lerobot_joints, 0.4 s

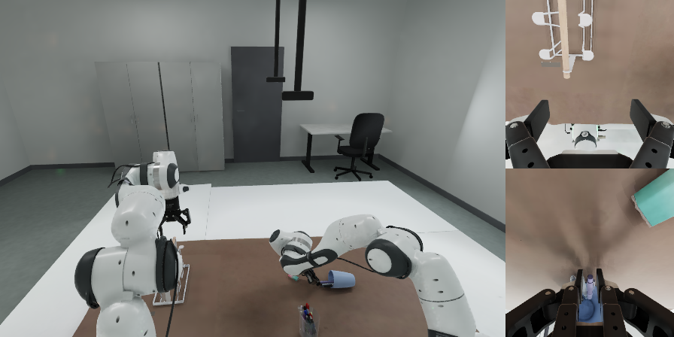R joints 22 33 12 -95 -38 100 -37, 544 -201 18, -2 -62 -78, 100 -2 0, 20. L joints -4 -2 3 -93 -2 84 0, 513 436 337, -15 -3 -99, 5 -100 3, 88. Camera -411 180 976, 93 -7 -36, -7 -100 0
{"right_j1.pos": 21.6, "right_j2.pos": 33.0, "right_j3.pos": 12.1, "right_j4.pos": -95.0, "right_j5.pos": -38.3, "right_j6.pos": 99.7, "right_j7.pos": -36.7, "right_grip.pos": 22, "left_j1.pos": -3.6, "left_j2.pos": -2.3, "left_j3.pos": 2.5, "left_j4.pos": -92.7, "left_j5.pos": -2.4, "left_j6.pos": 84.1, "left_j7.pos": -0.1, "left_grip.pos": 99}

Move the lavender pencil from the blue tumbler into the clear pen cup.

{"right_j1.pos": 21.0, "right_j2.pos": 32.5, "right_j3.pos": 11.9, "right_j4.pos": -96.2, "right_j5.pos": -38.4, "right_j6.pos": 100.9, "right_j7.pos": -36.6, "right_grip.pos": 22, "left_j1.pos": -3.6, "left_j2.pos": -2.3, "left_j3.pos": 2.5, "left_j4.pos": -92.7, "left_j5.pos": -2.4, "left_j6.pos": 84.1, "left_j7.pos": -0.1, "left_grip.pos": 100}
